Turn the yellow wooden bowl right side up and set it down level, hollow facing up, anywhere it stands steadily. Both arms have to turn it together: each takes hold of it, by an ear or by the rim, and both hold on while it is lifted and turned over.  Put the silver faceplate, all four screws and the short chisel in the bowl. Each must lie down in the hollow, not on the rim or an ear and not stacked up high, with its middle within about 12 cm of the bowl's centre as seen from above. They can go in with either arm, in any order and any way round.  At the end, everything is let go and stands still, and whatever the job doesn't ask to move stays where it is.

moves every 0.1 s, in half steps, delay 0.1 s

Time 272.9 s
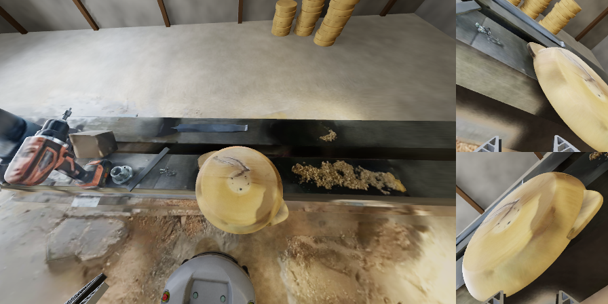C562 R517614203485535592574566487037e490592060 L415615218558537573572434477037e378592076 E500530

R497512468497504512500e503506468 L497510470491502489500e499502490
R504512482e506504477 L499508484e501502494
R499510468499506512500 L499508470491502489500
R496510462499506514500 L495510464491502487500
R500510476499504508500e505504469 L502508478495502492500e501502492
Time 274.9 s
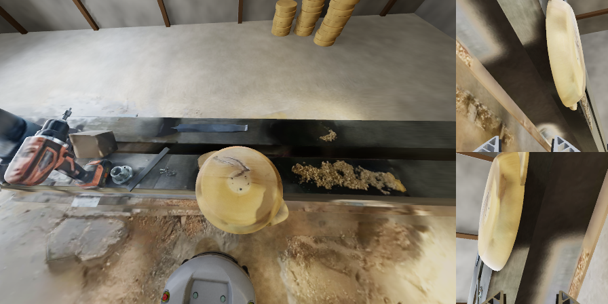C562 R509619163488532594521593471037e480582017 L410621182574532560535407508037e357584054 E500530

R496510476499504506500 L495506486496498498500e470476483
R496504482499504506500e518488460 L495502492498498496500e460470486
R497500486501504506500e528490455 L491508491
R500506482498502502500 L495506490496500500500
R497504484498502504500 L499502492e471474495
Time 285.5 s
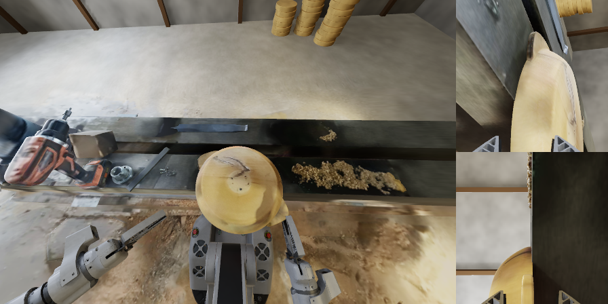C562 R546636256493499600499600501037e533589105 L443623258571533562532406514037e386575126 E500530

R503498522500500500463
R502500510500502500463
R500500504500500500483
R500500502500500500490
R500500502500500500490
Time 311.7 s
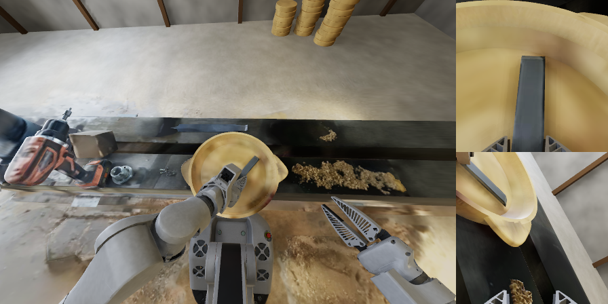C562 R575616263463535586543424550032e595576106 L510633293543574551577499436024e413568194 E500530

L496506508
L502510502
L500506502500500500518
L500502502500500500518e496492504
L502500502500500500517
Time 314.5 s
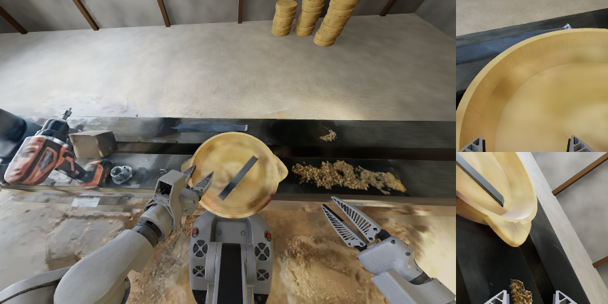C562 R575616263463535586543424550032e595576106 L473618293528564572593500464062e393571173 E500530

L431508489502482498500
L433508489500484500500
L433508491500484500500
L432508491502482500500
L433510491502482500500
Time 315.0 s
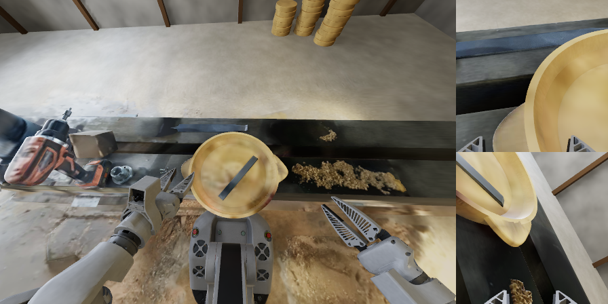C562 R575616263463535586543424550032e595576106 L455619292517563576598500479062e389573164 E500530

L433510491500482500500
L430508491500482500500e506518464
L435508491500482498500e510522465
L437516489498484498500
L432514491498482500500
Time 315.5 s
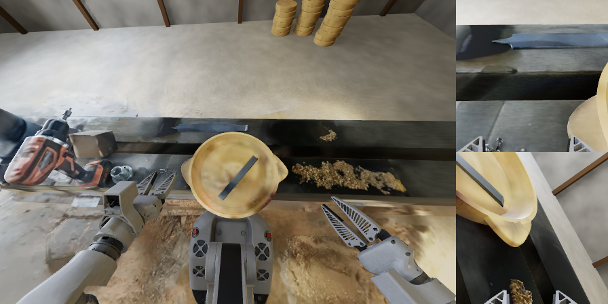C562 R575616263463535586543424550032e595576106 L438620291504562578600500494062e389576155 E500530

L432512493500482500500
L436512493500482498500e515520475
L428514491498482500500e521524477
L435518489496484500500
L433516491496482500500
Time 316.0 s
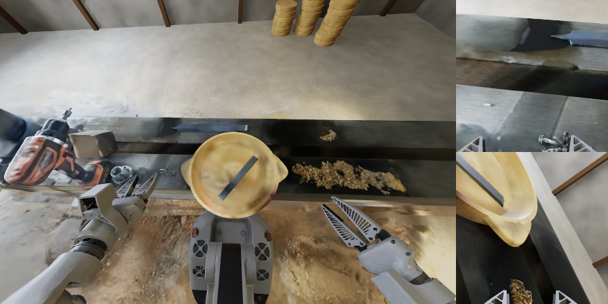C562 R575616263463535586543424550032e595576106 L420622290492563578600500510062e390579150 E500530

L428516493498482500500
L436516493498484498500
L438514493498484500500e524520491
L444510495498484500500e530524495
L460512496498488498500
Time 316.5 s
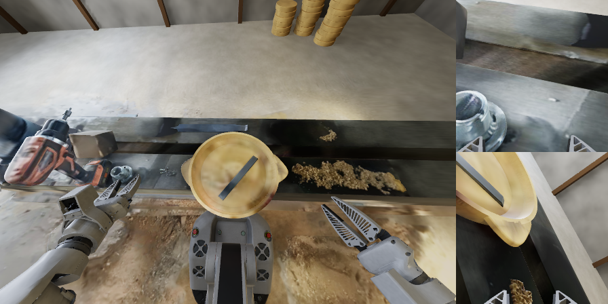C562 R575616263463535586543424550032e595576106 L403625288481564574597500525062e392581147 E500530

L464506498498490498500
L470504499500492500500
L480504501
L480502501500496500500e516512501
L478502497498494500500e520514501
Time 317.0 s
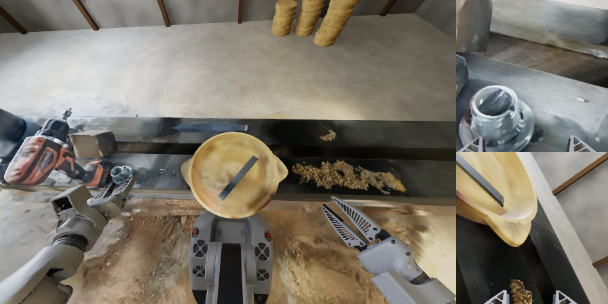C562 R575616263463535586543424550032e595576106 L395626288477565572595500531062e395583147 E500530

L490504498
L486502501500496500500
L488502501
L486500501500496500500
L486498503e512508501
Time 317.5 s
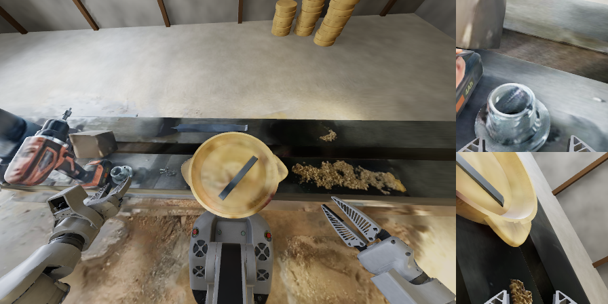C562 R575616263463535586543424550032e595576106 L392627287475566571594500534062e397584147 E500530

L492498502e512508501
hold
hold
hold
L498498502
hold
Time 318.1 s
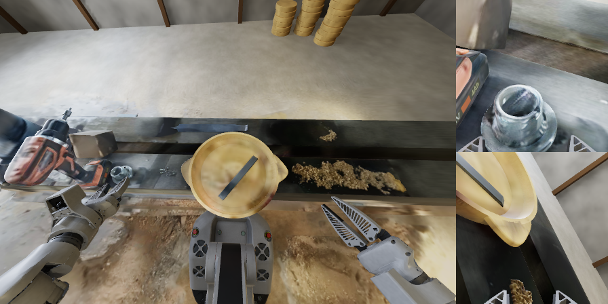C562 R575616263463535586543424550032e595576106 L391627287474566570594500535062e398585148 E500530

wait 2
L493500512
L485500525
L478504539502498502500
L474510547
L478516543
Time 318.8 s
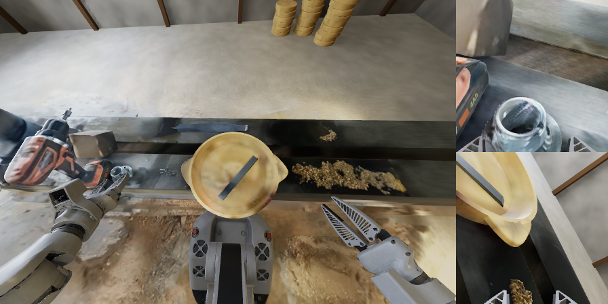C562 R575616263463535586543424550032e595576106 L388629293473566570594500535062e397584152 E500530

L480516537
L487514527
L489510521
L494504510502500500460
L496498504502500500460
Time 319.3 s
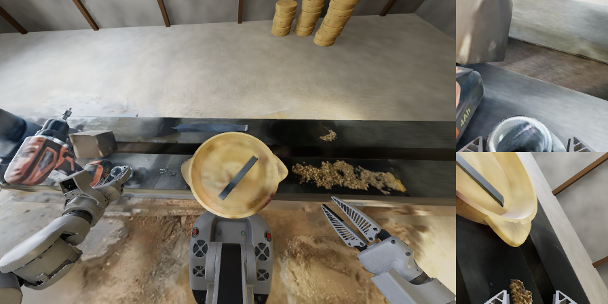C562 R575616263463535586543424550032e595576106 L385633300473565571594500535054e396581157 E500530

L498498500500500500460
L498500500500500500460
L498500500500500500460
L502484500
L504472500
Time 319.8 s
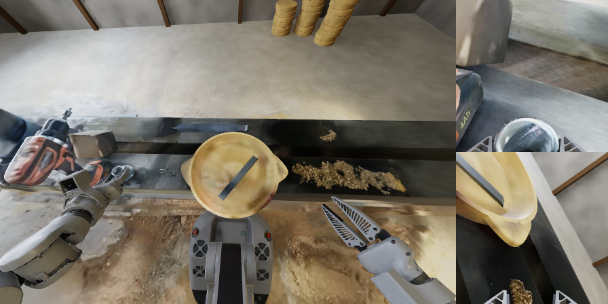C562 R575616263463535586543424550032e595576106 L385633300473565571594500535047e396581157 E500530

L514446503
L520432503e523510519
L528426505e529512525
L532430502
L522456505
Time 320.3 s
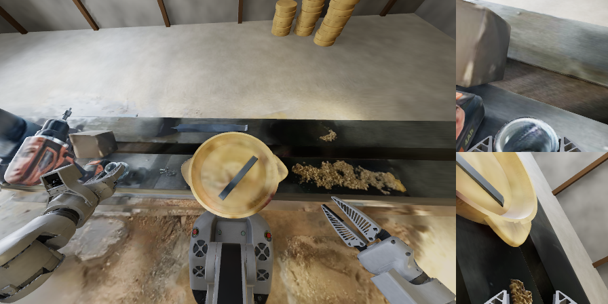C562 R575616263463535586543424550032e595576106 L388620299473566570593501536047e399583160 E500530

L510480506
L502494502
L502496500
L502494502
L500494502
L500496502
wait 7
L522498503500504500490
L544498508500510500490
L567498511500514500490
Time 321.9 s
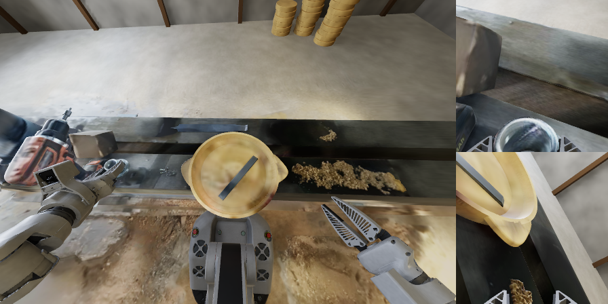C562 R575616263463535586543424550032e595576106 L393616300474565571594500534047e401583163 E500530

L573500511500516500490
L571500511500516500490
L571500511500518500490
L573498513500518502490
L571498511500516502490
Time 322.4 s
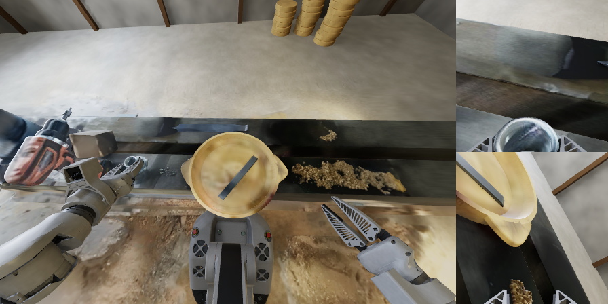C562 R575616263463535586543424550032e595576106 L410617303485565574598500520047e402583165 E500530

L569496511500516500490
L571498513500516500490e491488516
L571498513500516502490e489484519
L563498513500516502490
L563496515500516500490
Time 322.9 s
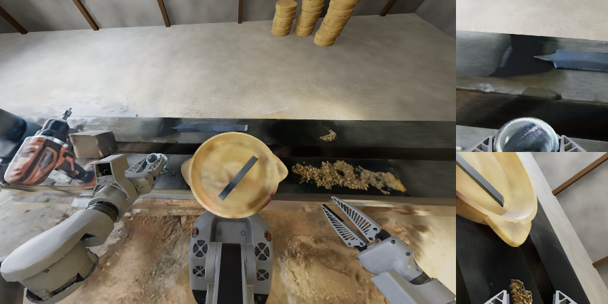C562 R575616263463535586543424550032e595576106 L429617306495566575600500506047e402580169 E500530

L569498513500516500490
L571496513502516500490
L569496515502516500490
L563496515500514502490e491478528
L563496515500514502490e492474532
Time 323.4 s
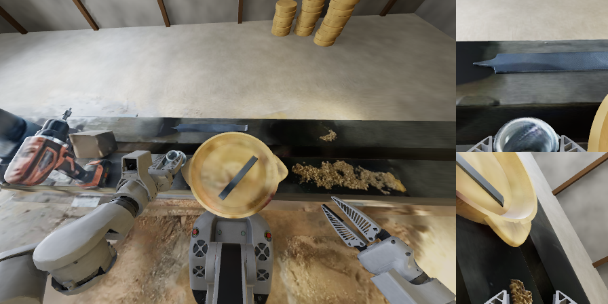C562 R575616263463535586543424550032e595576106 L448617308507566575600500491047e402578175 E500530

L563492517502516500490
L563492517502516500490
L565496517502514502490
L567494517502514502490
L569494517500516500490e504472536
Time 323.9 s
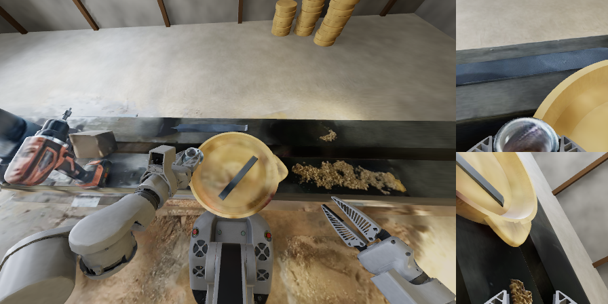C562 R575616263463535586543424550032e595576106 L465617311517566573597501477047e403573182 E500530

L567492519502516500490e502468538
L565490519502516500490
L563490519502514500490
L563492519502514500490
L571492519502516500490
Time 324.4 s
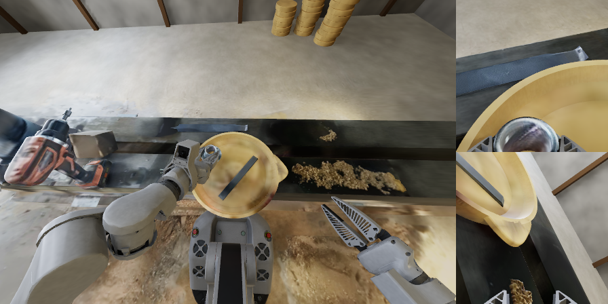C562 R575616263463535586543424550032e595576106 L483618313528566570593500463047e406567191 E500530

L569492517502516500490
L567496519502514500490
L567504519502514500490
L565506517502514500490
L537500514502508500490
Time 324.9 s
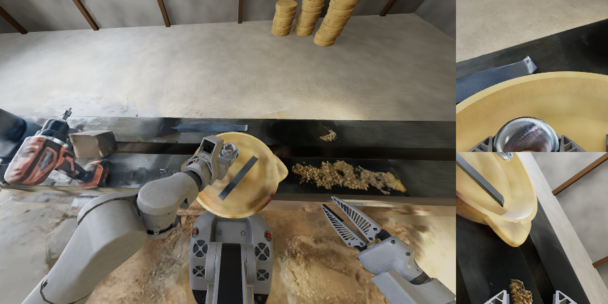C562 R575616263463535586543424550032e595576106 L500619316537566565587500450047e412562199 E500530

L516512509
L510526506502502500490
L512534501
L508528502500502502490
L508524502
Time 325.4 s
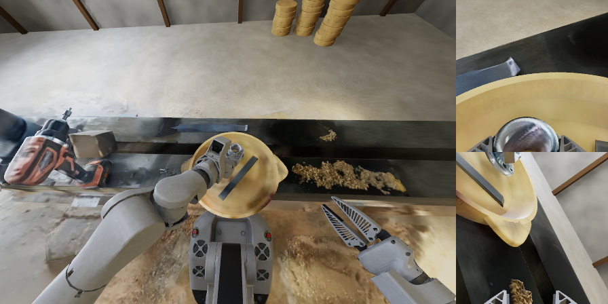C562 R575616263463535586543424550032e595576106 L505624318540565565585500447047e414561201 E500530

L506512502
L502508504
L502510502
L502512500
L500514500
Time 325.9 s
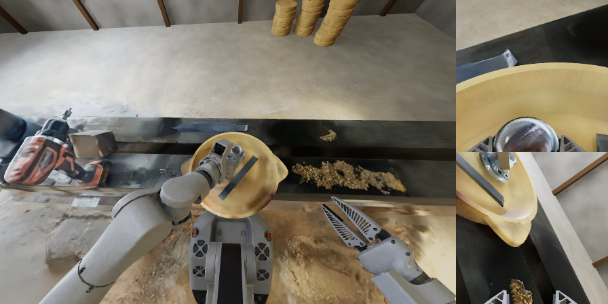C562 R575616263463535586543424550032e595576106 L506628318540566564585501447047e416561201 E500530

L500518500
L500514498
L502506498500502500519
L502502498500502500519
L498502502500500500518
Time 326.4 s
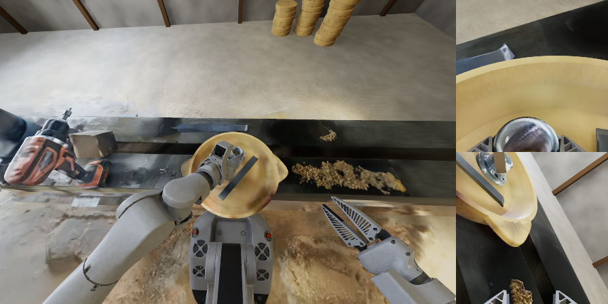C562 R575616263463535586543424550032e595576106 L506630318540565564585500447053e416561201 E500530

L496504500500500502505
L498504500
hold
L498504498
L498504498
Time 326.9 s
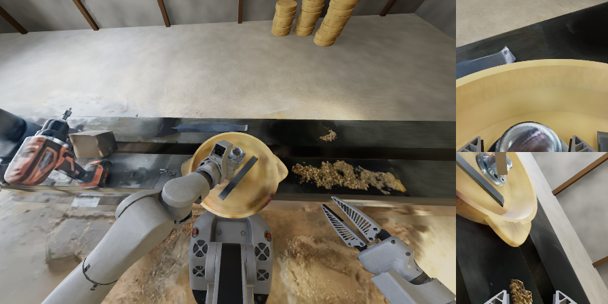C562 R575616263463535586543424550032e595576106 L506629318540565564585500447064e415561201 E500530

L498504498
L498504498
L498506496
L500506496
L500504496
L500504498
L500504498
L498504498
L498504498
L500504498
L500504498
L498504498
L498504498
L500504498
L500504498
L498504498
L498504498
L500504498
L500504498
L500504498
L498504498
L498502498
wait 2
L489480486
L481456475
L462456468
L446470465500500498500
L440480469
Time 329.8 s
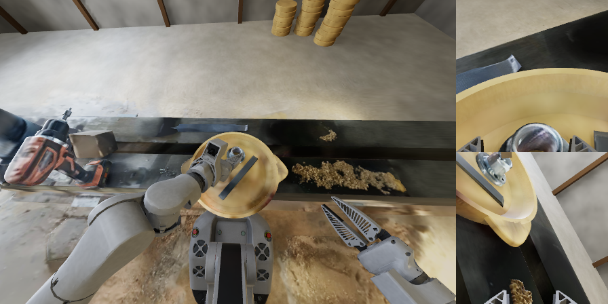C562 R575616263463535586543424550032e595576106 L501621315541565565584501446064e410561198 E500530

L436494469500498500465
L431502473500498500465
L429510473500498500482
L429510473
L431508473
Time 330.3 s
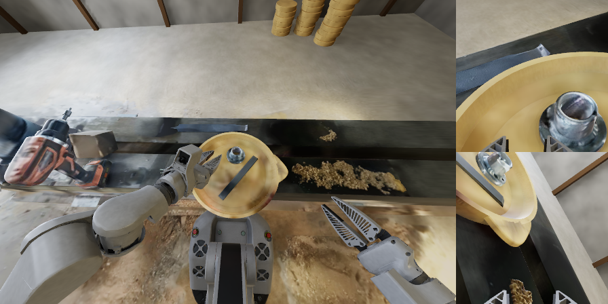C562 R575616263463535586543424550032e595576106 L485618309540564566585501448027e397562188 E500530

L431506475502498500500
L431506475e457498448
L433508471
L433510473500500498500
L431510475
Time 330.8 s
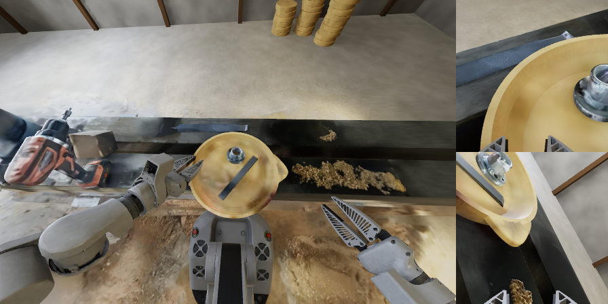C562 R575616263463535586543424550032e595576106 L467618304540562567586501449028e386559177 E500530

L431512473500498498500
L433512473
L435520473500500500500
L433524473502500500500
L431528475
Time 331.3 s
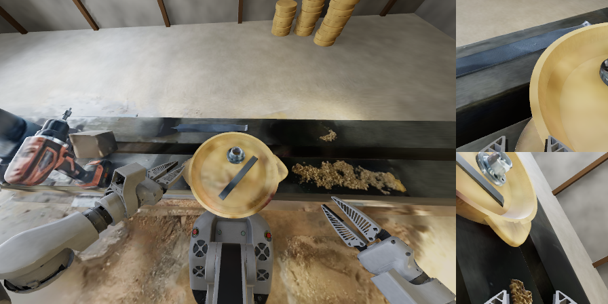C562 R575616263463535586543424550032e595576106 L451619299540561569586501449028e377554166 E500530

L431534475500498500500
L431536475e484492457
L433536475e488496461
L439540473500498498500
L445534479
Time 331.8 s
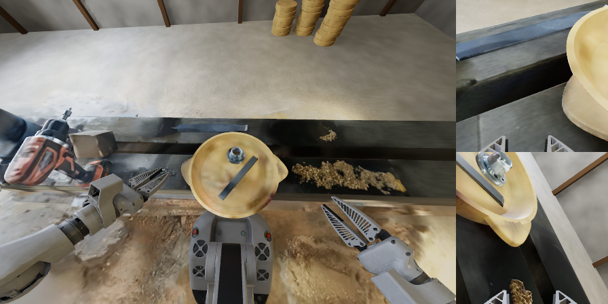C562 R575616263463535586543424550032e595576106 L435625294540559570587501450028e372551157 E500530

L455530480
L463520486
L473514489
L478512493
L480510493
